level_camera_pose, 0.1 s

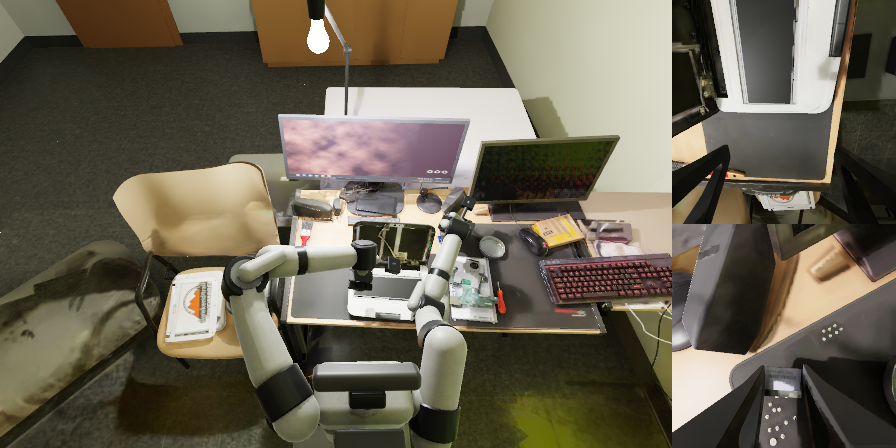R 438 1112 759, 31 74 59, 87 2 -49, 31. L 60 989 490, 1 100 8, -7 8 -99, 84. Camera 1156, -1 82 57, 100 1 0
R609778440531574559587502451031 L515747373501600508493508401084

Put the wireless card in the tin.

R611777440534574559587500450026
